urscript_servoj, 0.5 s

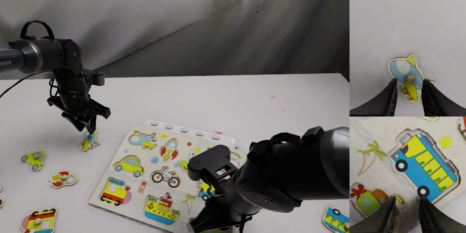R joints 44 93 -36 -22 22 34, 225 -114 28, 27 11 -96, 49 -87 4, 26. L joints -5 133 -104 0 67 6, 449 211 42, 1 1 -100, -31 -95 -1, 27. Camera 6 -37 477, 74 3 -67, 1 -100 -3
servoj([0.7642, 1.6310, -0.6247, -0.3902, 0.3796, 0.5999]) # right
rq_move(189) # right
servoj([-0.0843, 2.3211, -1.8181, 0.0022, 1.1688, 0.1048]) # left
rq_move(187) # left

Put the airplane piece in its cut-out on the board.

servoj([0.7607, 1.6415, -0.6278, -0.3851, 0.3704, 0.5996]) # right
rq_move(188) # right
servoj([-0.0866, 2.3294, -1.7517, 0.0044, 1.0937, 0.0998]) # left
rq_move(189) # left
